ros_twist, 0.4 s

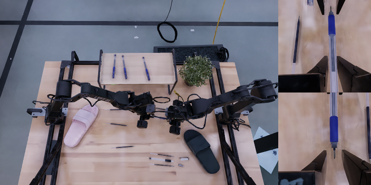R -7 -149 43, 9 41 -91, 98 -18 1, 18. L 9 -58 49, -11 -62 -77, -98 18 -1, 9. Camera -300 20 1051, 41 -1 -91, 0 -100 1

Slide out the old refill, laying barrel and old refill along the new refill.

right_twist: {linear: {x: -0.001, y: 0.004, z: 0.000}, angular: {x: -0.01, y: -0.01, z: -0.01}}
right_gripper: {position: 0.000}
left_twist: {linear: {x: 0.000, y: 0.000, z: 0.000}, angular: {x: 0.00, y: 0.00, z: 0.00}}
left_gripper: {position: 0.000}
